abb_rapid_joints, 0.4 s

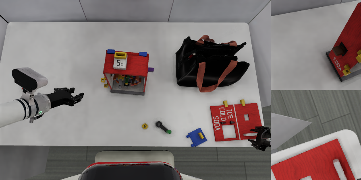R joints 1 43 -152 -92 90 19 110, 168 -475 56, 19 1 -98, -94 28 -18, 35. L joints -2 -73 107 115 -71 -54 -2, 319 206 171, 41 -44 -80, -51 -84 20, 37. Camera 147 -11 866, 25 0 -97, -1 -100 0
T_ROB_R: MoveAbsJ [1.3,42.8,-152.0,-92.5,90.3,18.8,109.6], vmax, fine, tool0;
T_ROB_R: g_MoveTo 35.1;
T_ROB_L: MoveAbsJ [-1.8,-72.8,107.4,115.3,-70.8,-54.3,-1.6], vmax, fine, tool0;
T_ROB_L: g_MoveTo 37.5;

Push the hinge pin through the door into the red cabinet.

T_ROB_R: MoveAbsJ [-6.8,43.8,-148.2,-93.0,92.4,12.1,111.2], vmax, fine, tool0;
T_ROB_R: g_MoveTo 41.6;
T_ROB_L: MoveAbsJ [2.1,-75.8,108.2,117.4,-57.6,-56.2,-13.2], vmax, fine, tool0;
T_ROB_L: g_MoveTo 37.3;
